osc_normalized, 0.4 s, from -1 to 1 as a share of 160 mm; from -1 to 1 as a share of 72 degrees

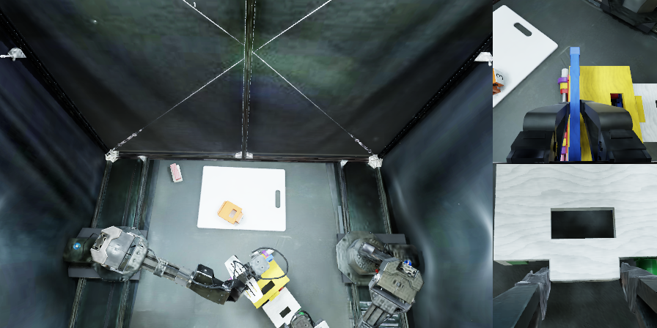R -223 -177 77, 53 41 -74, 62 -78 1, 42. L -65 -47 157, 38 -48 -79, -78 -63 0, 10. Camera -177 10 1254, 42 -2 -91, 2 -100 3

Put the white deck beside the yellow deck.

[0.067, 0.055, 0.003, 0.000, 0.000, 0.000, 1.00, 0.000, 0.000, 0.000, 0.000, 0.000, 0.000, 1.00]
